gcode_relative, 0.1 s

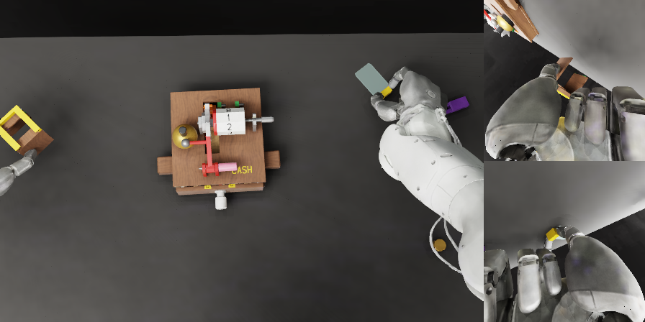R 606 -326 12, 35 21 -91, -53 85 -1, 20, tips -47 -78 193, -44 -105 193, -23 -75 100, -5 -78 94, 15 -85 83. L 549 358 98, 46 -54 -70, 75 66 -1, 60, tips -50 64 199, -48 136 199, -17 77 102, 2 78 96, 21 80 84. Camera 260 -6 1026, 23 -3 -97, -11 -99 0

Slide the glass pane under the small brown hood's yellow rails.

T1 G91 G1 X1.6 Y-1.0 Z18.0 A-0.1 B-0.3 C-0.1 S0.0
T2 G91 G1 X0.0 Y0.0 Z0.0 A0.0 B0.0 C0.0 S15.7
